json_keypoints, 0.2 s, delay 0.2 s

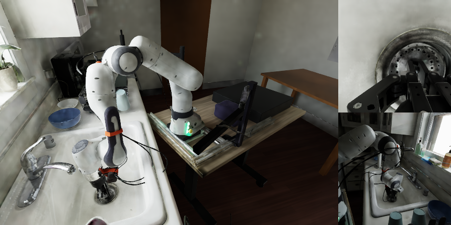R 499 46 -212, -12 5 -99, 38 92 0, 12. Camera 541 676 605, -48 -71 -51, -83 56 0
{"arm": {"points": [513.5, 40.2, -93.2, 492.9, 31.6, -212.2, 505.2, 61.3, -212.1]}}

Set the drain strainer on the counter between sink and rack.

{"arm": {"points": [511.4, 41.8, -63.2, 492.5, 39.1, -182.1, 500.1, 57.6, -182.0]}}
